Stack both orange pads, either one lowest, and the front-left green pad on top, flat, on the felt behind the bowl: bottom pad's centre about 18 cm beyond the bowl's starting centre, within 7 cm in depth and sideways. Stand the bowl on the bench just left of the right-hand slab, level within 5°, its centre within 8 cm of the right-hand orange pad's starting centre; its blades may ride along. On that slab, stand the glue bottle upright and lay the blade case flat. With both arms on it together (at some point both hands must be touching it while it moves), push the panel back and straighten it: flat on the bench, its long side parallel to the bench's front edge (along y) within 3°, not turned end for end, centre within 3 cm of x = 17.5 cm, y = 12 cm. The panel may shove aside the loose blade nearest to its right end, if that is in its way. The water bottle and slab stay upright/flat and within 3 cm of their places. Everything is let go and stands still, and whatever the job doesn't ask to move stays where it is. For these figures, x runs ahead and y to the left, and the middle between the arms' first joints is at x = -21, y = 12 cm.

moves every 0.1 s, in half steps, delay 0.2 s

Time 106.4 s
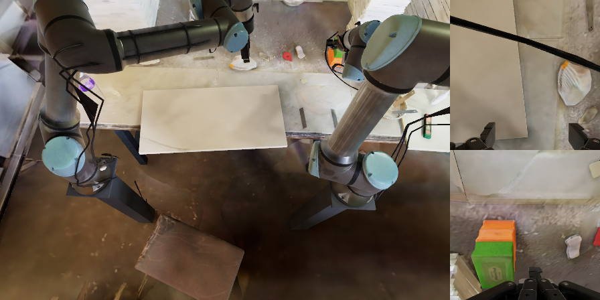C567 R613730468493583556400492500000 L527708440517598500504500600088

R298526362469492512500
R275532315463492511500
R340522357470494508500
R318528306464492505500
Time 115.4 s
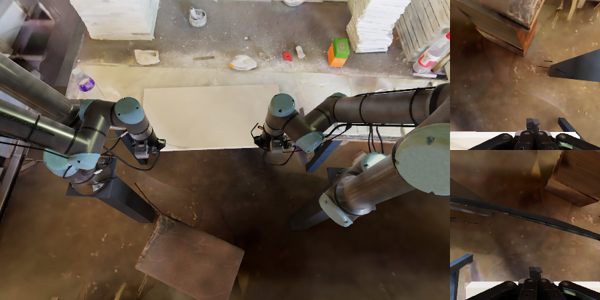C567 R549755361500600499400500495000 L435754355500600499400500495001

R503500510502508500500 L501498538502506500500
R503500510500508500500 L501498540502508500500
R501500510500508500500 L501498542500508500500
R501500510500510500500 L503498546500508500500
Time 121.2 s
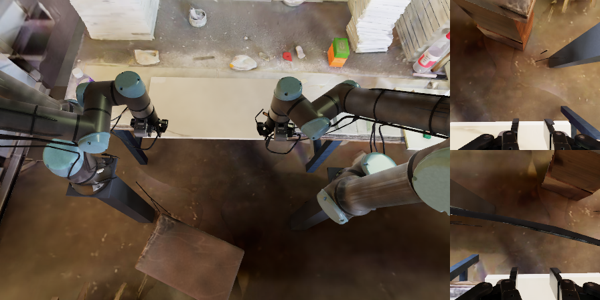C567 R552743366500600499400500502031 L438742368500600500400500502018

R498538500500496500482 L498542498500498500492
R498530500500498500491 L498534498500498500493
R500534500502498500495 L498538498
R500536500 L498540498
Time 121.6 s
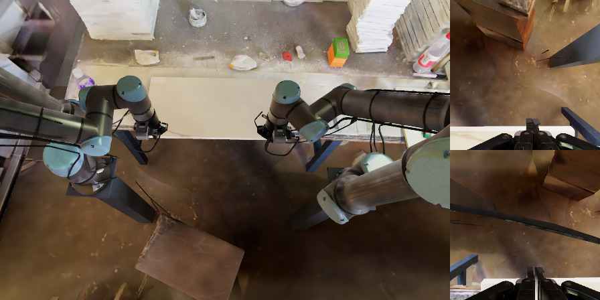C567 R552748366500600499400500501001 L437747368501600500400501501000

R500538500 L498540500
R500540500 L498542500
R500534500 L498536500
R500530500 L498532500
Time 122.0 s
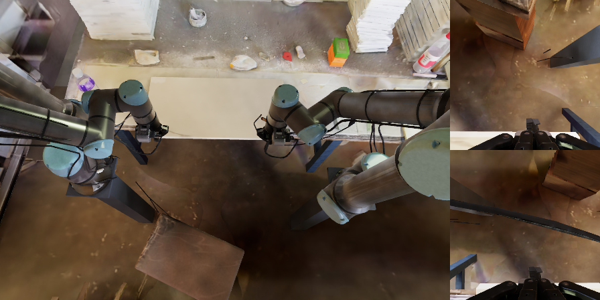C567 R552751366500600500400500501000 L437751368501600500400501501000

R500522506 L498522506
R499514512 L499514512
R499508516 L497508516
R501504518 L497504516
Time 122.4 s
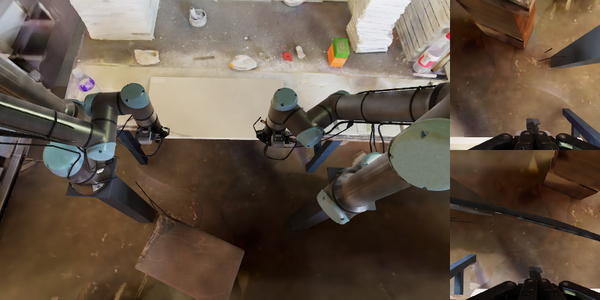C567 R551755366500600500400500501000 L437755368501600500400501501000

R499500518 L499502518
R499498516 L499500518
R499498516500502500500 L502500522502502500500
R501498516 L502498524
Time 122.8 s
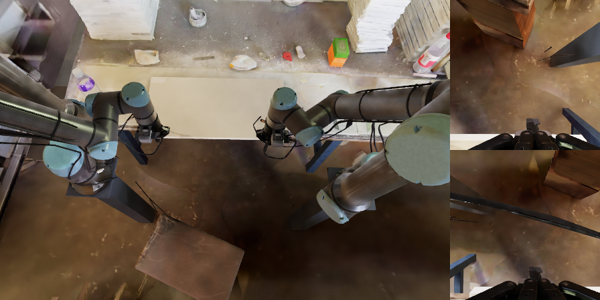C567 R552755367500600500400500501000 L437755370500600499400500501000

R503498518500504500500 L504498532502504500500
R503498520500506500500 L507498540502506500500
R508498526 L511498541
R512496531 L513498541
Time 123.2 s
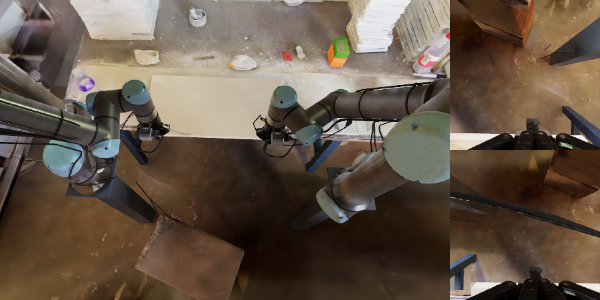C567 R552755369500600500400500502000 L437755373500600500400500502000

R514496535 L517498541
R517496539 L519498539
R517496539 L519498539
R517498539 L519496537
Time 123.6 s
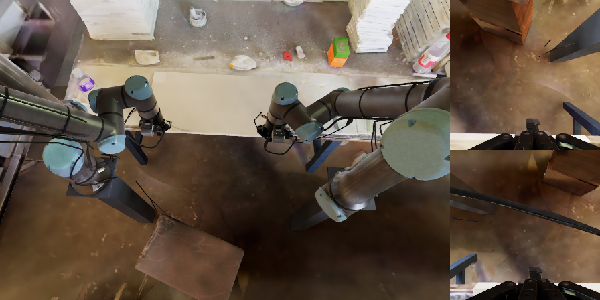C567 R553755372500600499400500504000 L439755378500600500400500504000

R516498535 L518496535
R514498533 L516496531
R512498529 L512498525
R508496526 L510498521
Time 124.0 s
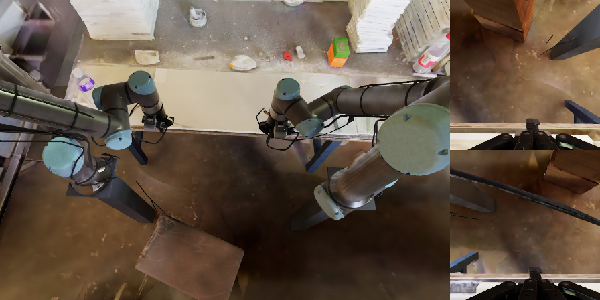C567 R555755376500600499400500504000 L441755382500600500400500504000

R505496518 L505498516
R503496514 L505498512
R500494502 L502494502
R500490494 L501490492
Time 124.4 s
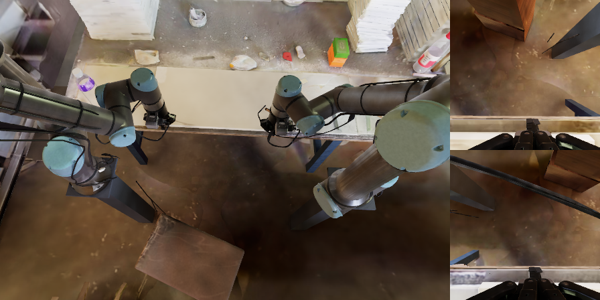C567 R556755378500600499400500504000 L442755384500600500400500504000

R500478494 L501480490
R500468494 L499468492
R500460496 L500460494
R500452500 L500454496
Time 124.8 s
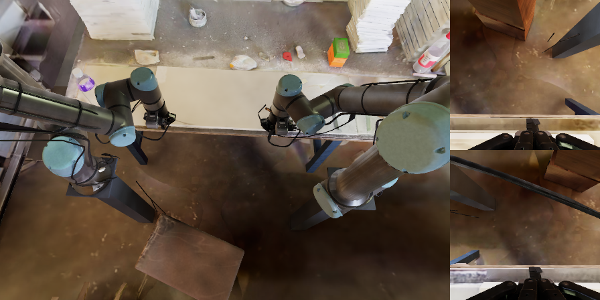C567 R556753378500600499400500504000 L442753383500600500400500504000

R498450500500500500540 L500452498500500500540
R498448502500500500540 L500450498500500500540
R498448502500500500540 L500450500500500500540
R498448502500500502540 L500450500500500500540
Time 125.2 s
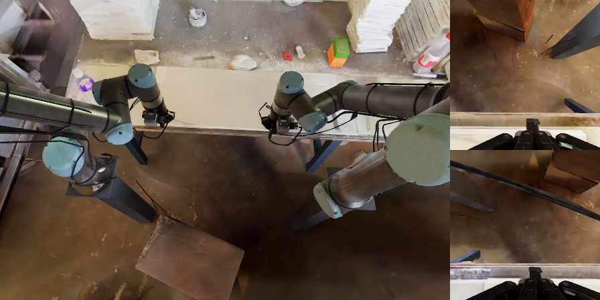C567 R556748377500600499400501504000 L442748383500600500400500504001

R500448502500500502540 L500450500500500500540
R500448502500500502540 L500450500500500500540
R500448502500500500540 L500450500500500500540
R500460502502500500540 L500462500500500500540
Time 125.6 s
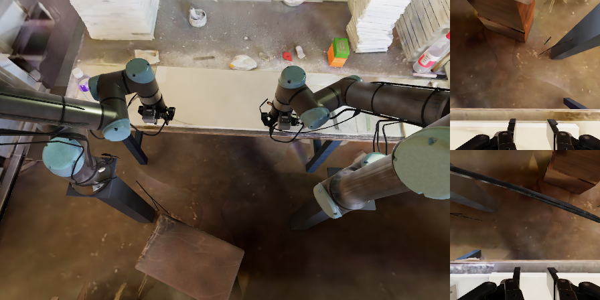C567 R556742377500600499400500504040 L442742383500600500400500504041

R498472502502500500540 L500472500500500500532
R498482502502500500532 L498484500500500500518
R498490502500500500518 L498492500500500500508
R498494502500500500509 L498496500500500500507
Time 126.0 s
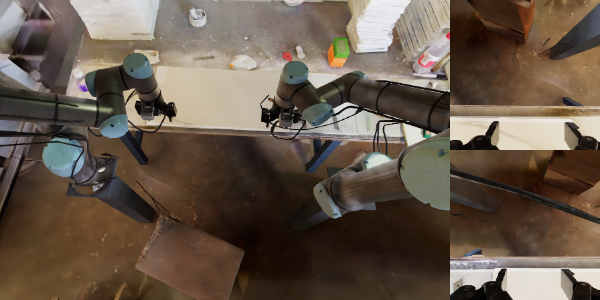C567 R556738377500600500400500504078 L442738383500600500400500504081

R500496502500500500505
R500496502
hold
hold
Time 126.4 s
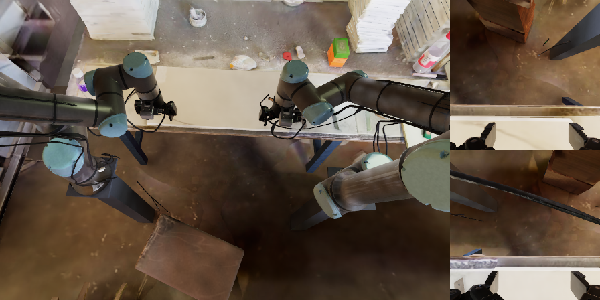C567 R556737378500600499400500504087 L442737383500600500400500504088

hold
hold
hold
hold
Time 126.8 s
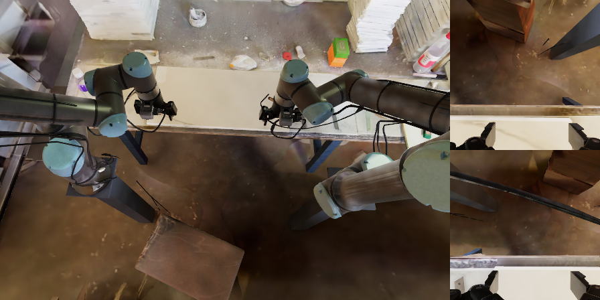C567 R556737378500600500400500504087 L442737383500600500400500504088

hold
hold
hold
hold
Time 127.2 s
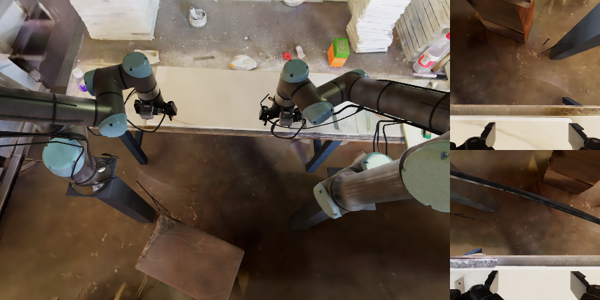C567 R556737378500600500400500504087 L442737383500600500400500504088

hold
hold
hold
hold
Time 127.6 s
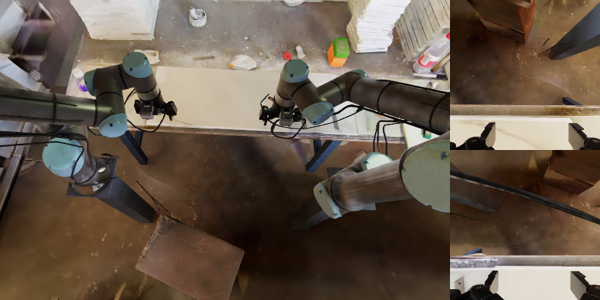C567 R556737378500600500400500504087 L442737383500600500400500504088

hold
hold
hold
hold
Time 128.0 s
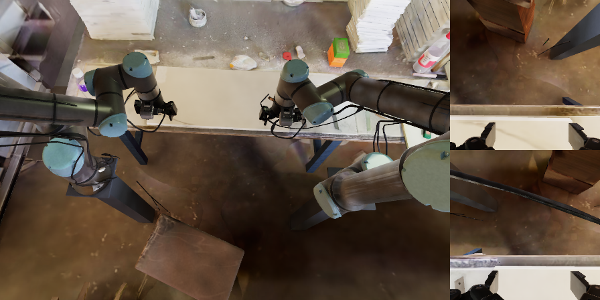C567 R556737378500600500400500504087 L442737383500600500400500504088

done
